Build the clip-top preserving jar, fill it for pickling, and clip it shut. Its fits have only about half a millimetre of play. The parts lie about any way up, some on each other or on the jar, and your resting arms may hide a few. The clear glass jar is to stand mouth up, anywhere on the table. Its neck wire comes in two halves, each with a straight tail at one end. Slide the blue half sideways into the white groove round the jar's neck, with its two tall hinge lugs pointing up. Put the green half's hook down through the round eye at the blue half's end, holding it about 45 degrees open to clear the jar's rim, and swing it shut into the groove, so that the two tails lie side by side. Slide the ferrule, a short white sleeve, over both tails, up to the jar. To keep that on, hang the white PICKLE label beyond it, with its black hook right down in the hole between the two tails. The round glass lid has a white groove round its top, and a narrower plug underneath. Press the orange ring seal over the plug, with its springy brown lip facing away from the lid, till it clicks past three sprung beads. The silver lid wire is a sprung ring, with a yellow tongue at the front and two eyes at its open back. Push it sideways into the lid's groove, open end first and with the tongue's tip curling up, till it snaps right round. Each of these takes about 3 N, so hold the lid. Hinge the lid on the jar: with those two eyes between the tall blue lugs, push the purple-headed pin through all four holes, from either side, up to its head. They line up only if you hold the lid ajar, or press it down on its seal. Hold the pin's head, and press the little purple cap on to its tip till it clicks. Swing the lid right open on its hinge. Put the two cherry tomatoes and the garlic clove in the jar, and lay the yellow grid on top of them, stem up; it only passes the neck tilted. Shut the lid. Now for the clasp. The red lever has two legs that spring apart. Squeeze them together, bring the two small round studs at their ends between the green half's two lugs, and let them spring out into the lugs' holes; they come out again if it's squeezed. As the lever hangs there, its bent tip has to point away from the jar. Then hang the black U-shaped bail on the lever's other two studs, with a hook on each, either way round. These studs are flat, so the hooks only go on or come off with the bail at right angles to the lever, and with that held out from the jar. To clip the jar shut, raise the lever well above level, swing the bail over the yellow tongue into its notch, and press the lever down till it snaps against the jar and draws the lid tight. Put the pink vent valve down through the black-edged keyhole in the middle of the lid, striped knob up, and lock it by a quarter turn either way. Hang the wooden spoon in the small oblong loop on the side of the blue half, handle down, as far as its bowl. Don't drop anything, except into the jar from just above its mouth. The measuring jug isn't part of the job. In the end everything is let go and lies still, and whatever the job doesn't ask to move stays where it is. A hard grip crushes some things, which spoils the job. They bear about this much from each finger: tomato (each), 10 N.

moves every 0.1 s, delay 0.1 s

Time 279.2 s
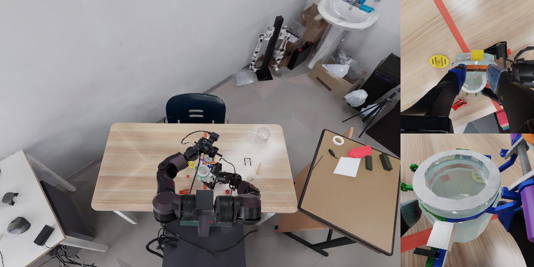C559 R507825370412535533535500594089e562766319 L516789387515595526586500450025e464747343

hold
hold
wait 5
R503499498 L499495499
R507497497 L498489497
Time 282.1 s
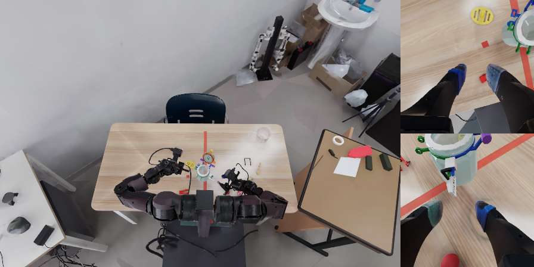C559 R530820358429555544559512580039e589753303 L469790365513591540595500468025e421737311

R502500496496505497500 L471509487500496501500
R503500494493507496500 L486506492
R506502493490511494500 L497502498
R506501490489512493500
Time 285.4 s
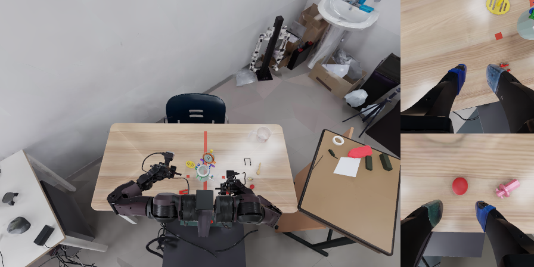C559 R544825342499599516600501500039e581762296 L462792362511591541596501472025e418735303

R499512501
R499511500499503501500e486510489
R499512500500503501500e483512487
R497512497499504501500
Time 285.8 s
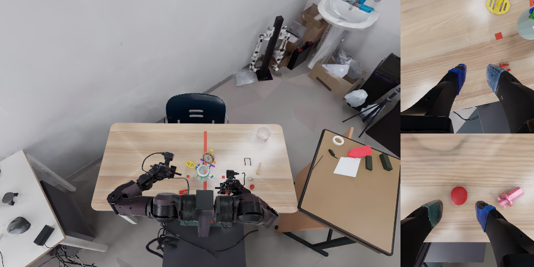C559 R544829344499598518600501496039e578765294 L462792362511591541596501472025e418735303

R498510497498502500500
R500508501
R501507502e486507492
R500507503e484508490
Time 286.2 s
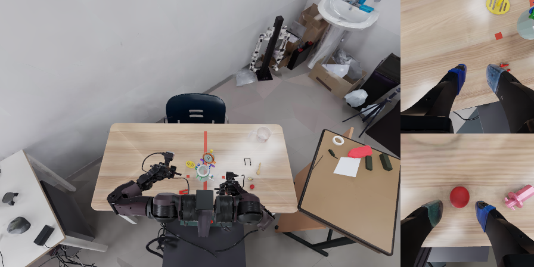C559 R544833345500598517600500496039e574767292 L462792362511591541596501472025e418735303

R498508498
R499506496
R500502499
R500501500500501501495
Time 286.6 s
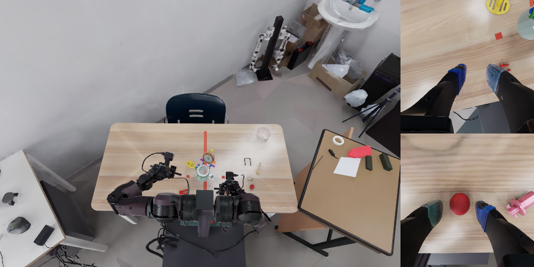C559 R543835344500599516600501495039e570769291 L462792362511591541596501472025e418735303

R500500500500501500495
R500500499500500500495
R499501498500500501495
R500500499500500500495
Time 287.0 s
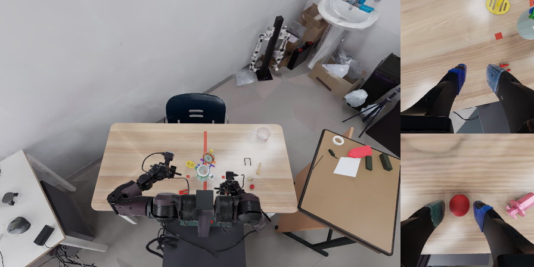C559 R543835344500599517600501494032e570769291 L462792362511591541596501472025e418735303

R500500499500500500495
R500500500500500500495
hold
hold
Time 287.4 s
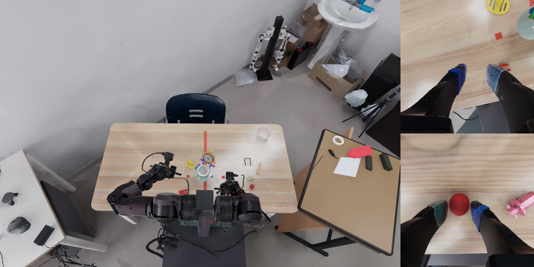C559 R543835344500599516600501494026e570769291 L462792362511591541596501472025e418735303

hold
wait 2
R500500500500500500495
R500500500500500500495
hold
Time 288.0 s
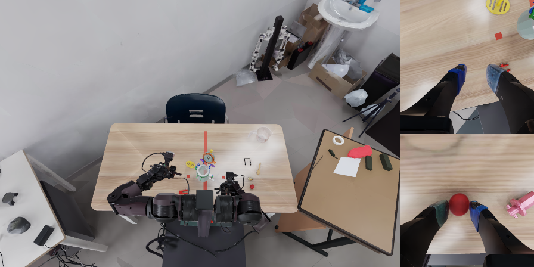C559 R543835344500599516600501494022e570769291 L462792362511591541596501472025e418735303

hold
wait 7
R500500500500500500495
R500500500500500500495
hold
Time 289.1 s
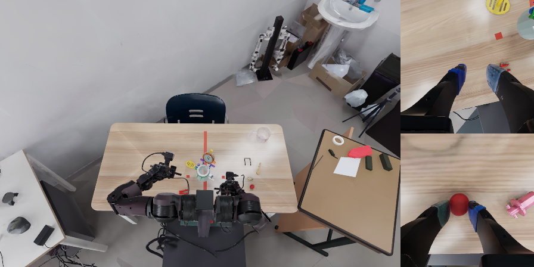C559 R543835344500599516600501494019e570769291 L462792362511591541596501472025e418735303

hold
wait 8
R498485501 L500500501
R496470502
R497475504
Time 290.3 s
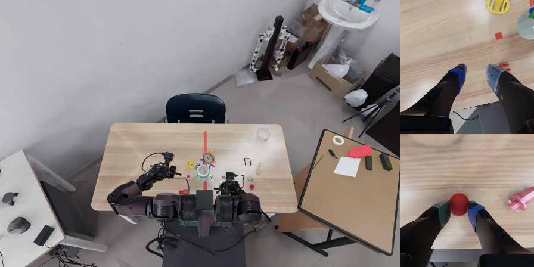C559 R542830343499599514600502494019e570769291 L462792362511591540596501472025e418735303

R491479512506497499500e489505497
R483478515508496499500e481508498
R481483511505498502500
R480486511505497502500
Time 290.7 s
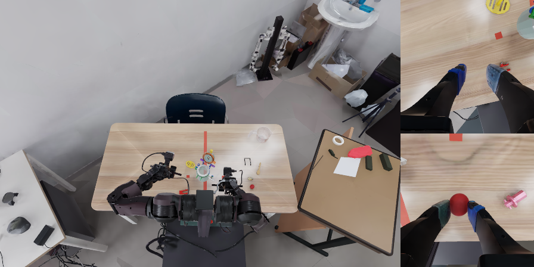C559 R537823347499598521600502497019e567770291 L462792362511591540596501472025e418735303

R478484518507496500500e478508506
R478485517506497501500e475508503
R476484516506498502500
R476483520508497500500
